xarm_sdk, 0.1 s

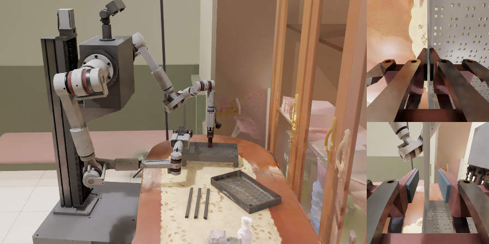R 324 116 157, 1 100 0, 100 -1 0, 31. L 455 174 56, 0 0 -100, 0 -100 0, 3. Camera 510 -1778 889, -9 93 -34, 100 10 0
right.set_servo_cartesian([324.3, 115.6, 157.3, -19.6, -89.8, -70.7])
right.set_gripper_position(333)
left.set_servo_cartesian([455.0, 173.6, 55.7, 180.0, 0.1, 0.1])
left.set_gripper_position(31)

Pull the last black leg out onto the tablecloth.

right.set_servo_cartesian([324.1, 115.5, 157.4, -40.5, -89.8, -49.8])
right.set_gripper_position(352)
left.set_servo_cartesian([453.1, 174.6, 53.2, 180.2, 0.6, -0.1])
left.set_gripper_position(0)
